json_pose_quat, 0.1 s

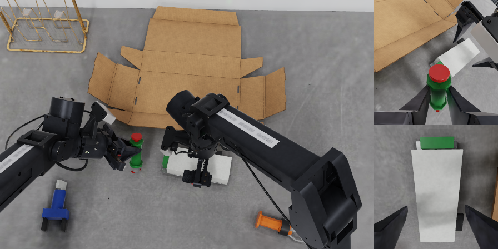R 309 -48 55, 0 0 -100, 98 -20 0, 83. L 321 110 105, 23 -73 -64, -73 -57 38, 22. Camera 1 -3 853, 45 -1 -89, 1 -100 1
{"right": {"position": [0.309, -0.048, 0.055], "rotation": [0.001, -0.774, -0.633, 0.002], "gripper": 0.083}, "left": {"position": [0.321, 0.110, 0.105], "rotation": [0.328, 0.846, -0.326, 0.265], "gripper": 0.022}}

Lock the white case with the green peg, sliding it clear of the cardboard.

{"right": {"gripper": 0.084}, "left": {"position": [0.323, 0.110, 0.106], "rotation": [0.327, 0.845, -0.328, 0.269], "gripper": 0.000}}
